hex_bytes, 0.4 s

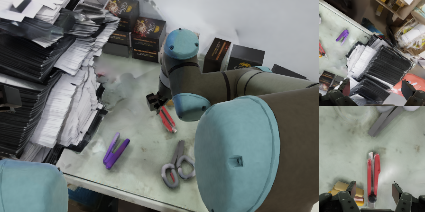R 24 809 608, -9 98 18, -91 0 -42, 65. L -292 453 327, -11 86 50, -96 3 -27, 88. Camera 893, 0 80 60, 100 0 0

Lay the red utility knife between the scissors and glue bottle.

8018009048008008006DB800800800800800800000
